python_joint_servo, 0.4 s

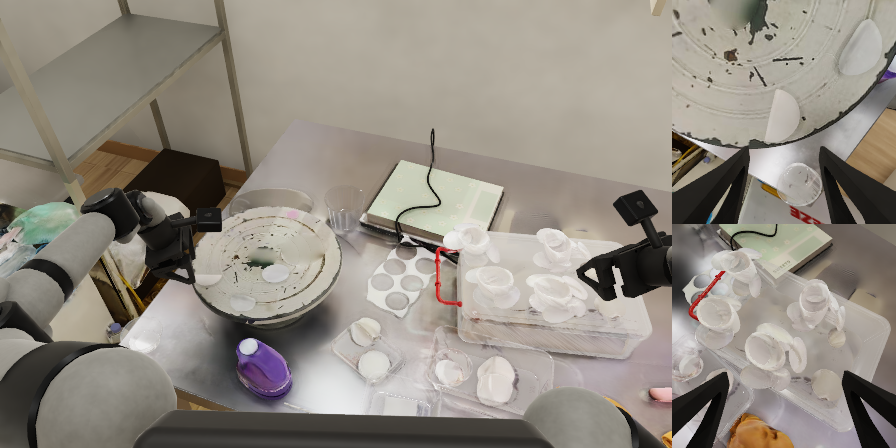R joints 8 55 33 -121 27 59 -49, 487 -397 254, 64 30 -71, 43 -90 1, 90. L joints -44 46 -38 -71 -5 14 -73, 542 311 167, 7 -28 -96, -97 -23 -1, 55. Camera -92 -7 906, 71 5 -70, 4 -100 -3
right.servo_j([0.147, 0.960, 0.568, -2.120, 0.465, 1.022, -0.852])
right.gripper.move(0.090)
left.servo_j([-0.775, 0.800, -0.661, -1.231, -0.096, 0.249, -1.266])
left.gripper.move(0.055)

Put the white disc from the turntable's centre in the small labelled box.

right.servo_j([0.148, 0.959, 0.575, -2.118, 0.463, 1.024, -0.848])
left.servo_j([-0.792, 0.770, -0.671, -1.216, -0.142, 0.209, -1.294])
left.gripper.move(0.057)
